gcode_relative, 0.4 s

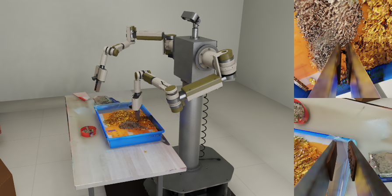R 604 -334 223, 28 3 -96, 15 -99 1, 18. L 394 -27 94, 0 -2 -100, -50 -87 1, 6. Camera 940 1678 890, -32 -88 -34, -94 34 0

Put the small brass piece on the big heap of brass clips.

T1 G91 G1 X0.0 Y0.0 Z0.0 A0.0 B0.0 C0.0 S18.3
T2 G91 G1 X-20.1 Y-67.2 Z3.8 A-1.4 B-1.9 C0.5 S0.0
